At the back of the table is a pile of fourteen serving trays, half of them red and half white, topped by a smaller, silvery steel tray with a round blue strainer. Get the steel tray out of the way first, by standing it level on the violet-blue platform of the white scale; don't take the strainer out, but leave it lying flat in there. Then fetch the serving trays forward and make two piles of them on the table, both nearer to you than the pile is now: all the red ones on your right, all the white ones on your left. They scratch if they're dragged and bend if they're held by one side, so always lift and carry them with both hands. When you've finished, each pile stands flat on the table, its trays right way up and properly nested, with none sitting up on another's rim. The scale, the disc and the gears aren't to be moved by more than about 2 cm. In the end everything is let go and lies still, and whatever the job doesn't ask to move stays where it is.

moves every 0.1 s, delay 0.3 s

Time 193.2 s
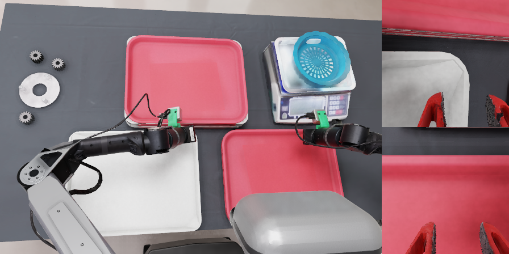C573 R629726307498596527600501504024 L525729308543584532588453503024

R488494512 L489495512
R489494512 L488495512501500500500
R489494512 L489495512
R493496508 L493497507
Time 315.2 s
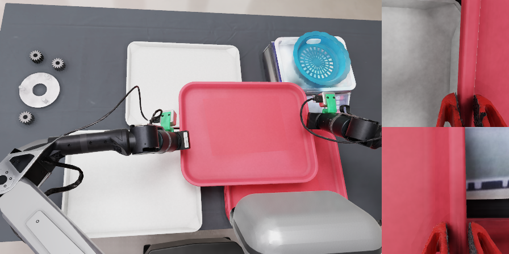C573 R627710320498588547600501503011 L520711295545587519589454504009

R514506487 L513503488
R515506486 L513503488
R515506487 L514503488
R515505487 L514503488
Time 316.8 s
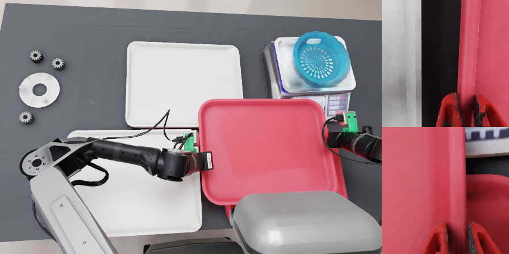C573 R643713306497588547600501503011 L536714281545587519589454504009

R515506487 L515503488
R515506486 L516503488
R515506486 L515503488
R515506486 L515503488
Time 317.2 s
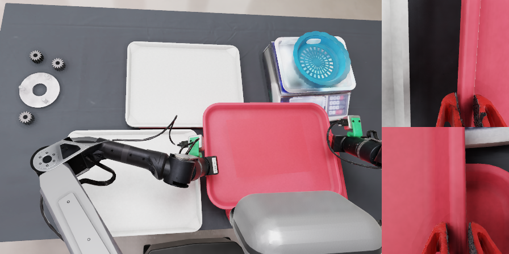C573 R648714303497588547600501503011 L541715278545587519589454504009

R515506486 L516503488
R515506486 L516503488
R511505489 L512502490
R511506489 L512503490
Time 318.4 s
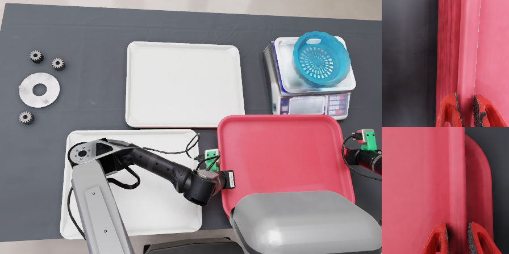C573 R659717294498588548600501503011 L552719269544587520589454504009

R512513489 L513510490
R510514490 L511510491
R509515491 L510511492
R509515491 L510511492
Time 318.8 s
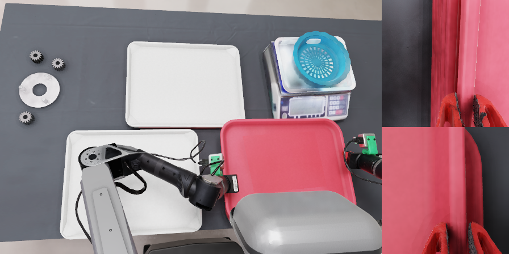C573 R663722291497588548600501503011 L556723266544587520589454504009

R509514491 L510510492
R508513491 L509509493
R507512492 L508508493
R507511493 L508507494
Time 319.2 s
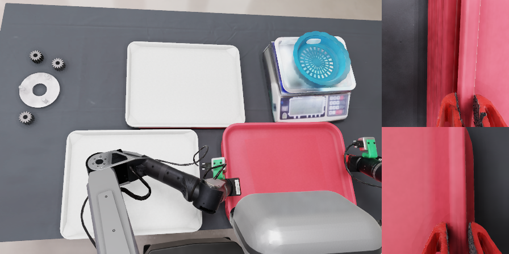C573 R665725290497588548600501503011 L559727265544587520589454504009

R506509494 L507506495
R505509495 L505506496
R503509496 L504506497
R502509496 L503506497
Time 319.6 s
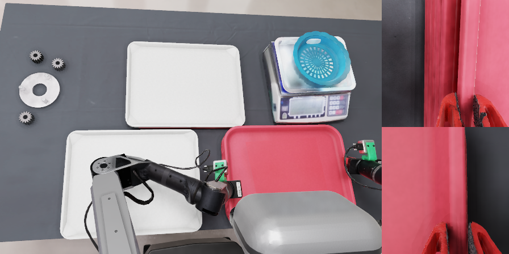C573 R668729288497588547600501503011 L561730263545587519589454504009

R503509497 L503505497
R503509497 L502505497
R503509497 L502505498
R503508497 L502505498
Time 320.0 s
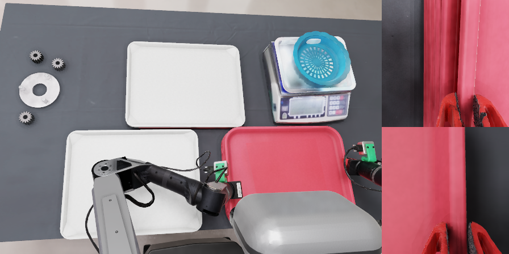C573 R668730288498588548600501503011 L561732263545587519589454504009

R503507497 L502504498
R503507497 L502504498
R503507497 L502504498
R503506497 L502503498
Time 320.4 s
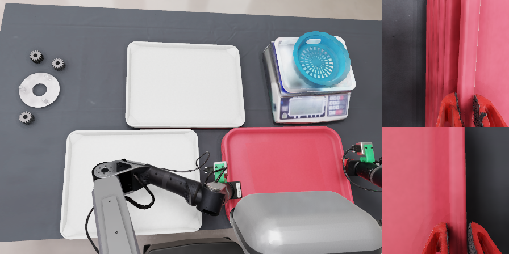C573 R668732288498588547600501503011 L561734263545587519589454504009

R503506497 L502503498
R503506497 L502503498
R503506497 L502503498
R503506497 L502503498
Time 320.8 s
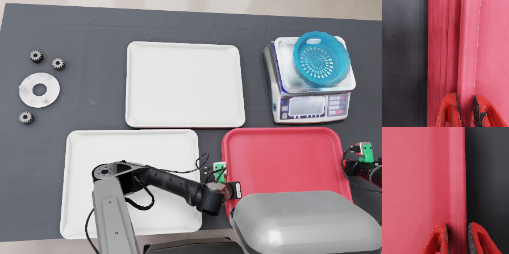C573 R668733288498588547600501503011 L561735263545587519589454504009

R503506498 L502503498
R503506497 L502503498
R503506497 L502503498
R503507497 L502503498
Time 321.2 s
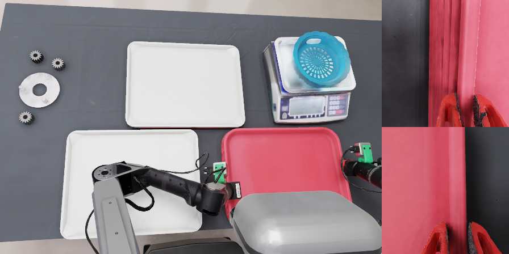C573 R668734288498588547600501503011 L561736263545587519589454504009

R503506497 L502503498
R503505496499499499515 L502502497500500499517
R503505496499499499515 L502501497500500499517
R503504496499500499512 L502501497499500499513
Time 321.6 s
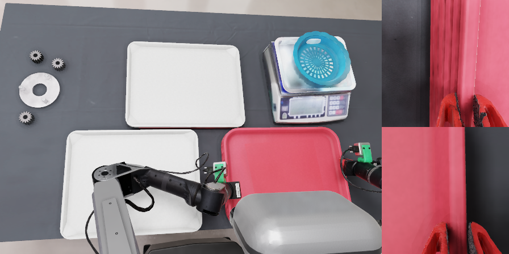C573 R668735288497588548600501503011 L561736263545587520589454503009

R502504497 L502502497
R501502498 L501502498
R501502499 L501501498
hold
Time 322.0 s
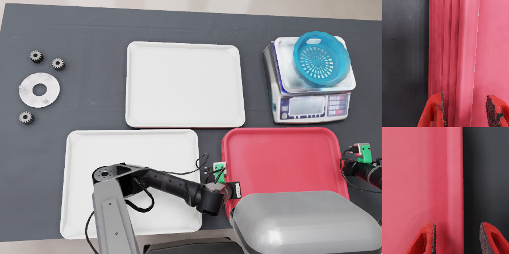C573 R669736288498588548600501503024 L562736263545587520588453503024

hold
hold
hold
hold
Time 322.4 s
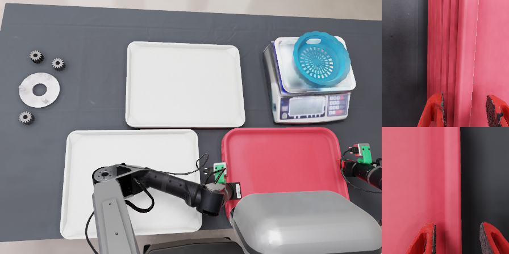C573 R669736287498588547600500503024 L562737263545587519588453504024

R499494500 L499494500
R499488500 L499488501
R499484501 L499485502
R496486504 L496487507502500501500
R493488507500501501500 L492491510
R492492506 L493495508
R491494507 L491497509
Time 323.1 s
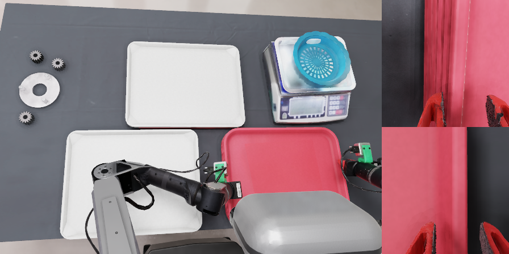C573 R668733288498588547600500504024 L562733264545587519588453504024

R488495507 L491499510500500501500
R484495509499499502500 L488499513
R484495510 L488499514501500502500
R485495511 L487500514
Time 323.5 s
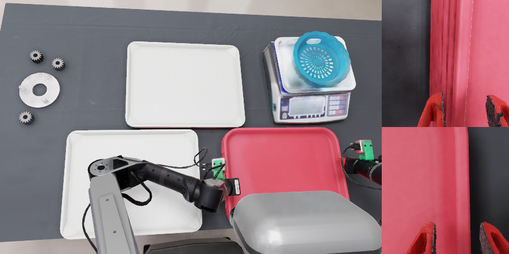C573 R666731289498588547600500503024 L559732266545587519589454504024

R484495510500499502500 L488500514501500502500
R484495509 L488500515
R485495509 L488500515501499502500
R488496507 L490500511
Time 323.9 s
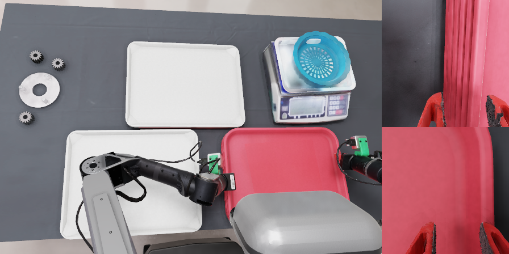C573 R661730292497589545600502503024 L555732270543588520589455503024

R487496507500499502500 L491500510
R487496508499500502500 L490500511501500501500
R486496509499500502500 L487500515
R485495510 L487500514501500502500
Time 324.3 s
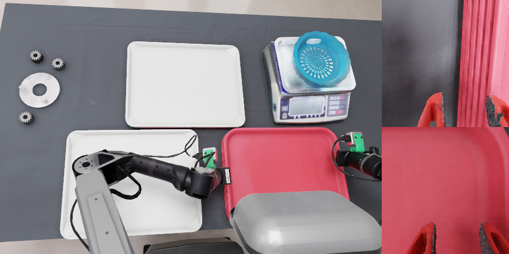C573 R657729295495589545600503504024 L552732274542588520590456503024

R485495510500500502500 L487500514501500503500
R485495510499499503500 L488500514
R485496510 L489500514501499502500
R487495511 L488500514
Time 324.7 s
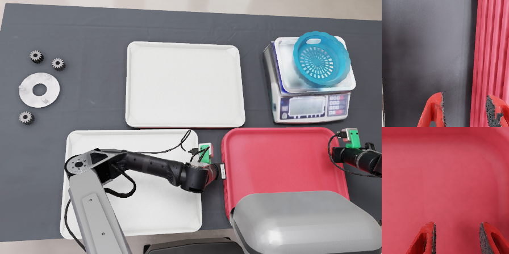C573 R652727298494590544600505504024 L547732279540589521591459503024

R490496508 L491499510
R490496508500500502500 L490499511501500501500
R489496508 L489500512501500502500
R488496510499500502500 L488500514
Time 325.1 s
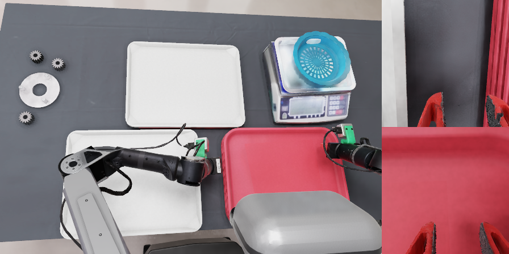C573 R647726301492590543600507505024 L544732283538590522592460503024

R487496511 L488499513501499502500
R488495511499500502500 L488499514502499502500
R487495510 L488499514501500502500
R487495511499500502500 L488500513501500502500
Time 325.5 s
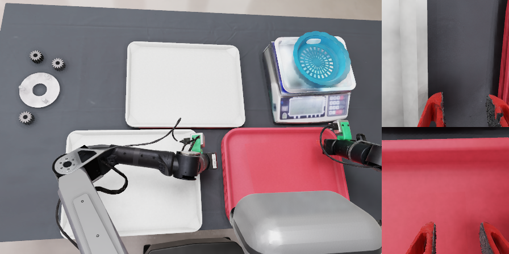C573 R644726303490590542599509505024 L540733286537590522592462503024

R487496511 L488499514501499502500
R490496509 L491499510
R490496508499500502500 L491499511501500502500
R489496508 L490500511
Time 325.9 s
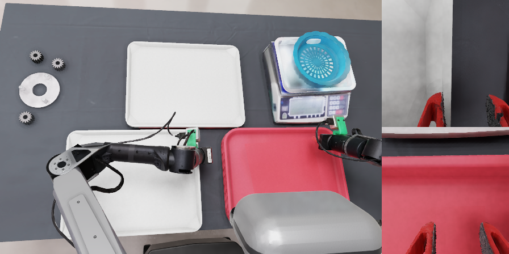C573 R639724307488591540599511505024 L536733291534591523593464502024

R488495510499500502500 L489499513501499502500
R487495510 L488499514501499502500
R488495511499499502500 L488499514501500503500
R487495511 L488499513
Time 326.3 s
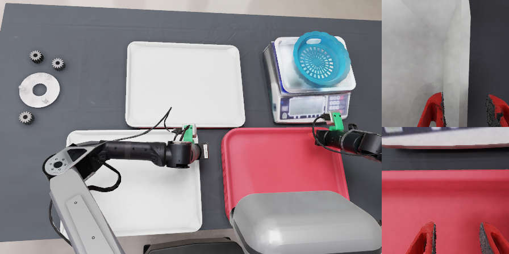C573 R636724309486591539599513504024 L533733294533591524594466502024

R487495511500500503500 L488499513501499502500
R487495510 L488499513
R491496508499500502500 L491499510501500502500
R490496508 L491499510
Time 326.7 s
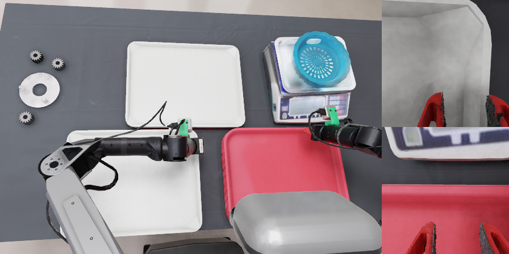C573 R631722313484591538599516505024 L528734299530592525595469502024

R489496510499500502500 L490499511501500502500
R487496510 L488499513501499502500
R487495511499499502500 L488499514501499502500
R487495510 L489499514501499502500
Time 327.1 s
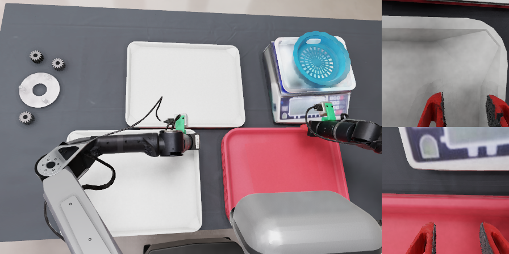C573 R628722315482591537598518504024 L525734302528593525596471501024

R488495511499500502500 L489499513501499502500
R487496511499499502500 L489499513501500502500
R488496511499499502500 L489499513501500502500
R490496508 L491498510
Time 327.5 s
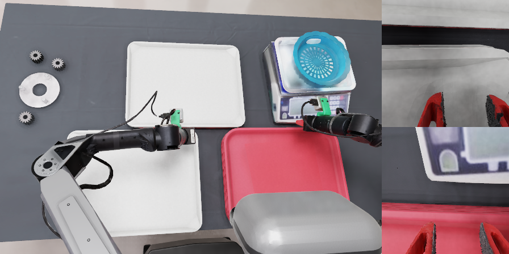C573 R624721319480591535598520504024 L521734307525593527596473502024

R490496508499500502500 L491498510501499502500
R489497509 L490499511
R488497511499499502500 L489499513501500502500
R486498511 L488499513501500502500
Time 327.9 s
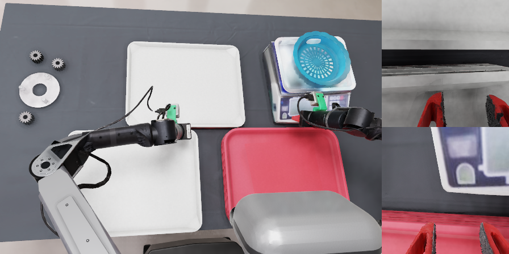C573 R620720322478592533597522504024 L517734311523593527597476502024

R487498511499499503500 L489499513501499502500
R486497511499499503500 L489499513501499502500
R487497511 L489499513501500502500
R486497511499500502500 L489499513501500502500
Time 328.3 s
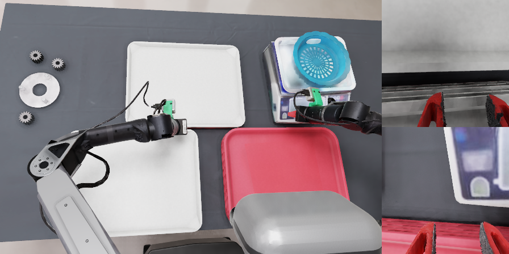C573 R616720325476592532597524504024 L513735315521594528598478502024

R489498508 L491499510
R490497509499499502500 L492499509500499502500
R489498510 L491499510
R487497512500500503500 L490499513501500502500
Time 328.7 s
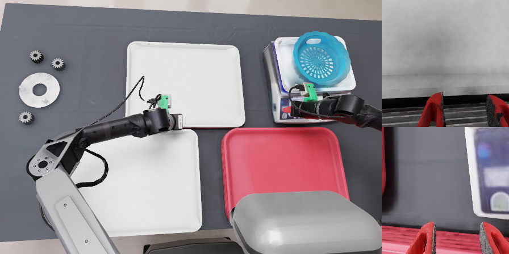C573 R612720329474592530596526503024 L509735320518594529598481502024

R485498511499499503500 L489499513
R487498511 L490499513501500502500
R487498511499499502500 L490499513
R486497511 L490499513501500502500
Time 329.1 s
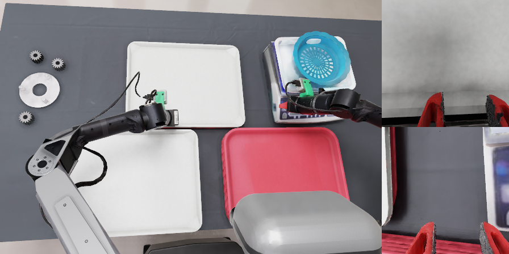C573 R609720332472592529596528503024 L506735323516594529599483502024

R487497511499500503500 L490499513501500502500
R489497508 L494499509
R490499509 L495499509501500501500
R489501510500499502500 L494499510501500502500
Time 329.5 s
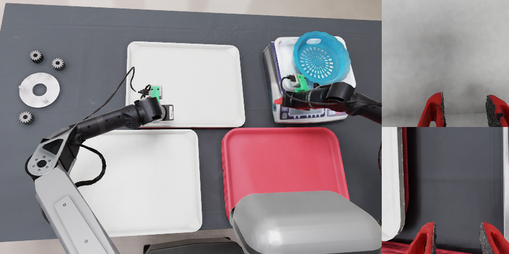C573 R604720337470591527595531503024 L500736328512595530599486502024

R487502511 L491499512
R488503510499499502500 L491499513
R487503510 L491499513501500502500
R487504510498500502500 L491499513
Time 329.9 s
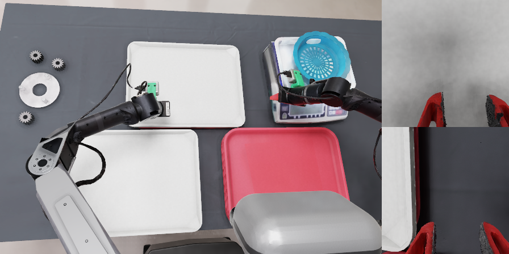C573 R601721340468591527595532503024 L498737331511595531599488502024

R486504509498499502500 L493499513501500502500
R487504509499499502500 L491499513
R490503507 L495498509
R490504506499500502500 L494498509500500501500
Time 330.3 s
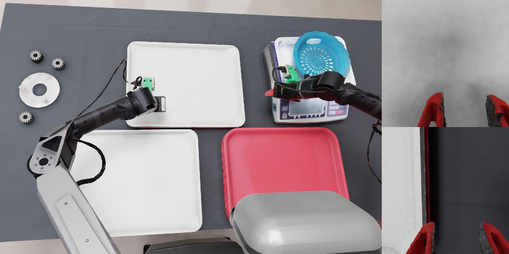C573 R597722344467591525594534502024 L493737336508595532600491503024

R490504508 L494499511501500502500
R488505509499499502500 L492499513
R487505509 L493499513
R488506509499499502500 L491498513501500502500
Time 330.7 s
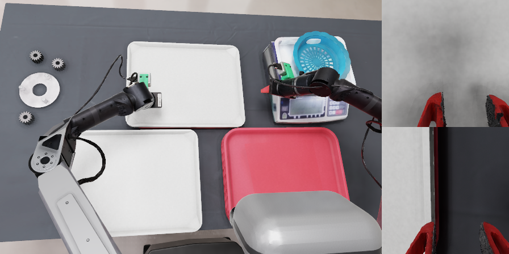C573 R595723347465591525594535502024 L490738339506595532600492503024

R488505509 L491498513
R489505508498500502500 L494499511
R489506508 L493499511500500501500
R489508508 L493499512
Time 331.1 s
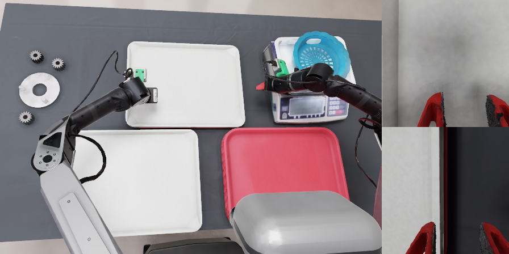C573 R591725351464590523593537503024 L486738343504594532600495503024

R489509507 L493498513501500501500
R489510507499499502500 L493498513
R489510508 L492499513501500501500
R490510508 L492499513
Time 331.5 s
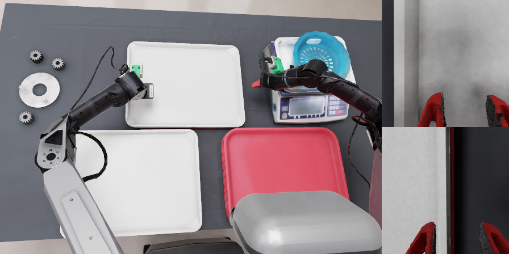C573 R588728354463590522593537502024 L482739347503595532600496503024

R488509507 L493499513501500501500
R488509507499500502500 L494499512
R490507505 L496498510500500501500
R492507505 L496498509
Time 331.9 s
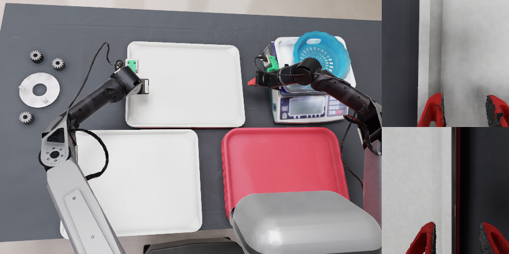C573 R585732358462590522592538502024 L477739352501594533600498503024

R492507505 L496498509
R493507505 L496499509
R492506504 L496499509501500501500
R493506504499499502500 L498499508
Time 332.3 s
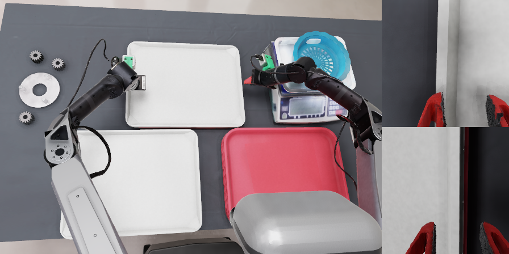C573 R583735360461590521592539502024 L475739355500594533600499503024

R493505504 L499499507
R494505503 L498499507
R494503502 L498498505
R496503501 L500499504
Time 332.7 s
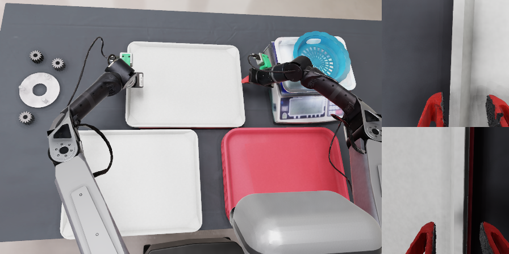C573 R582738362460590520592540502024 L472740358499594534600500503024

R497504501 L501501503
R497504501 L502502502
R497504501 L502502502
R497504500 L501502502
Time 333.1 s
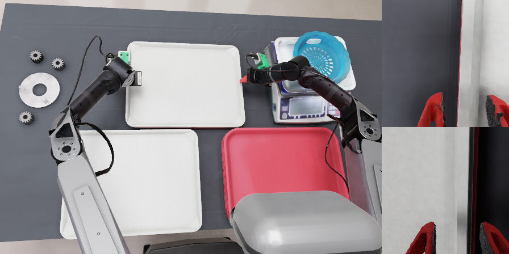C573 R581739363460590520591540502024 L471740359499594534600500503024

R497503500 L501503501
R498503500 L502503500
R499502501 L502502500
R498502501 L502502500
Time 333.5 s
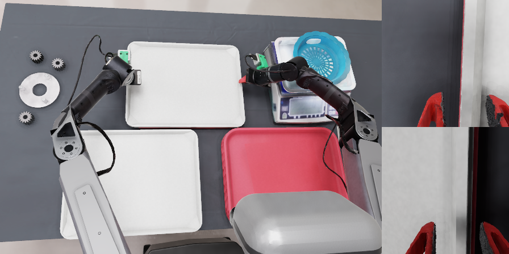C573 R580741363460590520591540502024 L471741360499594534600500503024

R498502500 L502503500
R498502500 L502503500
R499502500 L502503500
R499502500 L502503500
